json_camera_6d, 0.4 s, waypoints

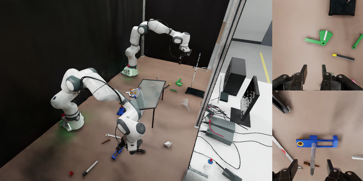R -119 408 1151, -43 54 73, -53 51 -68, 62. L 529 -335 1861, -4 78 62, -45 54 -71, 34. Camera 1122, 0 -80 -60
{"right": {"position": [-0.119, 0.408, 1.151], "rotation": [0.735, 0.675, -0.066, -0.527, 0.508, -0.681], "gripper": 0.062}, "left": {"position": [0.529, -0.335, 1.861], "rotation": [0.891, 0.308, -0.334, -0.452, 0.543, -0.708], "gripper": 0.034}}

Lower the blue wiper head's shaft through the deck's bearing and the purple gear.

{"right": {"position": [-0.127, 0.418, 1.167], "rotation": [0.735, 0.675, -0.065, -0.527, 0.508, -0.681], "gripper": 0.062}, "left": {"position": [0.529, -0.335, 1.861], "rotation": [0.891, 0.307, -0.334, -0.452, 0.541, -0.709], "gripper": 0.033}}
